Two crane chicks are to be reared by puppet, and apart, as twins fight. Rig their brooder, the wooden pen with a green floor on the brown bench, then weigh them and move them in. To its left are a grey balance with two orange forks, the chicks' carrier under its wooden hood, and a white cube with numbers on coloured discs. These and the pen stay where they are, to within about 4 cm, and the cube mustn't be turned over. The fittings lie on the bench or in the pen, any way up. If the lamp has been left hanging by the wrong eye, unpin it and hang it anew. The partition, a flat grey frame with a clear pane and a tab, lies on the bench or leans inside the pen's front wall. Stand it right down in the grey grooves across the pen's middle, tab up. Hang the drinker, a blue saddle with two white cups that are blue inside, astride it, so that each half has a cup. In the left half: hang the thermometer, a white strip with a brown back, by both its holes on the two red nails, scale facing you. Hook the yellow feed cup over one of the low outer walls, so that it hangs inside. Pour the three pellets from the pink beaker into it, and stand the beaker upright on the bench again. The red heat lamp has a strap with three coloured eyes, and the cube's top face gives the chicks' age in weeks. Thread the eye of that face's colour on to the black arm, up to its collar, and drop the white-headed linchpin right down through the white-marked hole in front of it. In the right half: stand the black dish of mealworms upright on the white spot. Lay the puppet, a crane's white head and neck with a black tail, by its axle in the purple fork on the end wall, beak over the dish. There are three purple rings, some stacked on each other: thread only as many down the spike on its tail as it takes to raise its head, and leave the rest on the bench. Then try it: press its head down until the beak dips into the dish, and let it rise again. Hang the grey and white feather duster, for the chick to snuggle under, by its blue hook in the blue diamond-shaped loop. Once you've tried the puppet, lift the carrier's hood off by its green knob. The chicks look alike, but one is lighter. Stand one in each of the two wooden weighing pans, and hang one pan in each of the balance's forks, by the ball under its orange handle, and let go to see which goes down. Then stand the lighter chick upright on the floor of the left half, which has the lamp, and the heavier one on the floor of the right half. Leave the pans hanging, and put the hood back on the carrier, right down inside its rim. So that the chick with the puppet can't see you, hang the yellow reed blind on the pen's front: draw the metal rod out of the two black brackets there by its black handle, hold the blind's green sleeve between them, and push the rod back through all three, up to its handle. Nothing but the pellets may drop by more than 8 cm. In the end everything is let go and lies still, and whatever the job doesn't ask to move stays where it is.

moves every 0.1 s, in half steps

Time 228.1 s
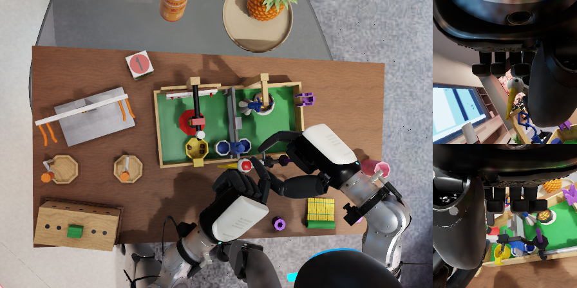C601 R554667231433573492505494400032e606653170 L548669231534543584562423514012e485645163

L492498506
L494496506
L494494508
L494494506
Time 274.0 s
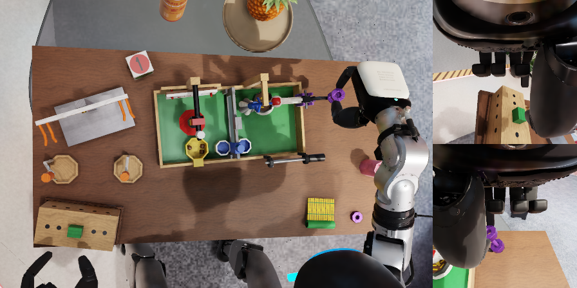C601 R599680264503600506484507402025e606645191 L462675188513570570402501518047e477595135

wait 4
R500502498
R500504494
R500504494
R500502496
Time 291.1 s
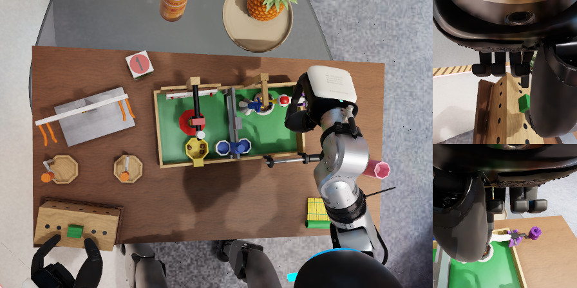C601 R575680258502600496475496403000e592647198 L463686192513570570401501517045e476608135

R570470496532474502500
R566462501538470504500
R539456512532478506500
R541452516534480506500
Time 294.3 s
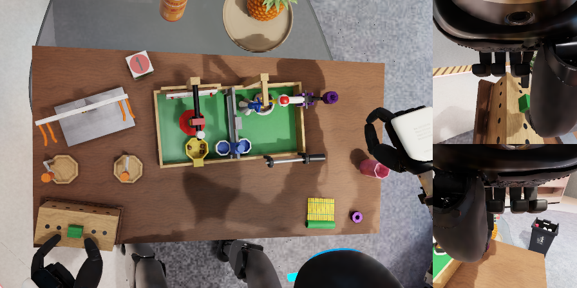C601 R613675249489591540521541411000e621636165 L463686192513570570401501517044e476608135

hold
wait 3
L500506506
L501512510
L502516510
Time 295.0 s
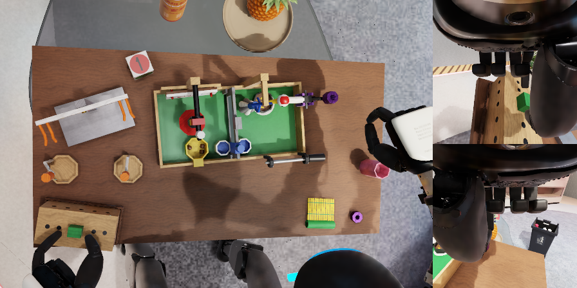C601 R613675249489591540521542411000e621636165 L463688194513570570402501517044e475610136

L500510502
L500510502
L500512504
L502514506
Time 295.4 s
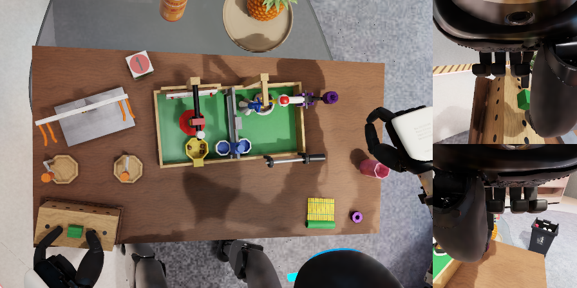C601 R613675249489591540521542411000e621636165 L463689196513570570402501517044e475612136

L502512504
L502508502
hold
L500502498500500500460
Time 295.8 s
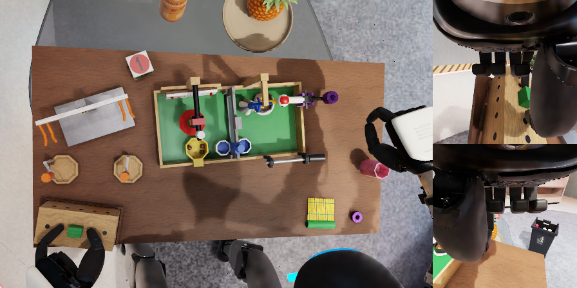C601 R613675249489591540521542411000e621636165 L463691196513571570401501517035e475613137

L500500498500500500460
L500500498500500500482
L502500500500500500481
L502500500500500500481
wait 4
L502496500
L502490502
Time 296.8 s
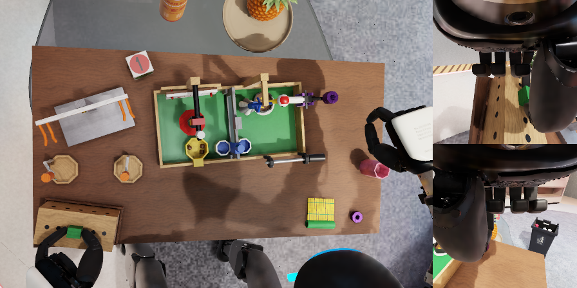C601 R613675249489591540521542411000e621636165 L464691196513571570401501517025e475612137

L500476502
L496462504
L496448506
L497436510
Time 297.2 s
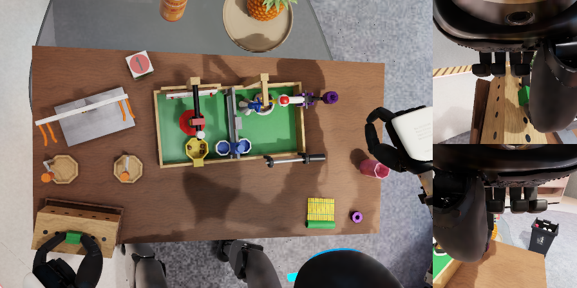C601 R613675249489591540521542411000e621636165 L464685194513572568402501518025e474606137

L499430512
L499428516506498500490
L505432520508506498490
L511438521508514498490
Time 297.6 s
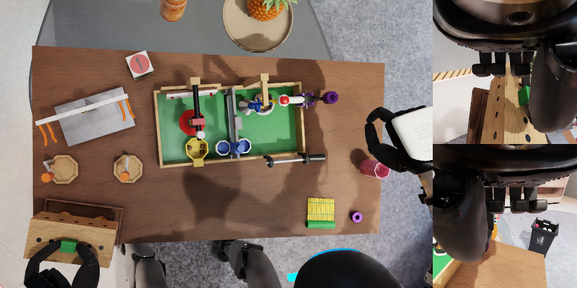C601 R613675249489591540521542411000e621636165 L464674194514573567402501519025e474594139

L523440523508526498490
L533438524510538498490
L545442522510544498490
L553448517510546499490
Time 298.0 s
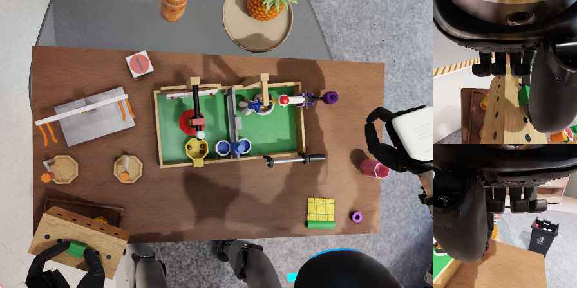C601 R613675249489591540521542411000e621636165 L470665195530572563408502540025e476584141

L561462509508546504490
L566472503508546504490
L572486496504544506490
L576498490502544506490
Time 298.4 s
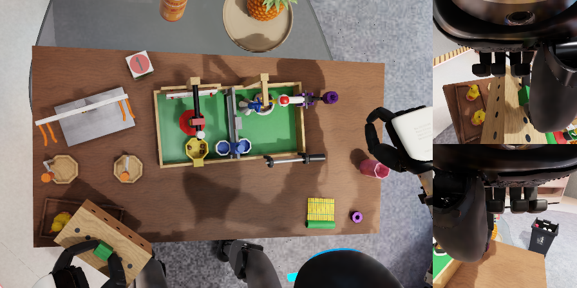C601 R613675249489591540521542411000e621636165 L483661195545571554424499565025e478581141

L552500493502528506490
L550510493500524504490
L560518495500526504490
L560520495500524504490e497522486
